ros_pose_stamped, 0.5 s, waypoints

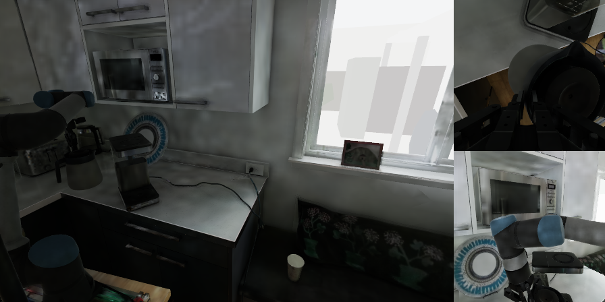R 400 419 483, -8 -23 -97, -32 -92 25, 10. Camera -304 -721 868, 87 35 -35, 37 -93 -1
pose: {position: {x: 0.3996, y: 0.4188, z: 0.4827}, orientation: {x: 0.978, y: -0.164, z: -0.021, w: 0.123}}
gripper: {position: 0.0095}

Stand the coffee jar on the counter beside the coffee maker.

pose: {position: {x: 0.5137, y: 0.5122, z: 0.3947}, orientation: {x: 0.992, y: -0.007, z: 0.002, w: 0.129}}
gripper: {position: 0.0000}
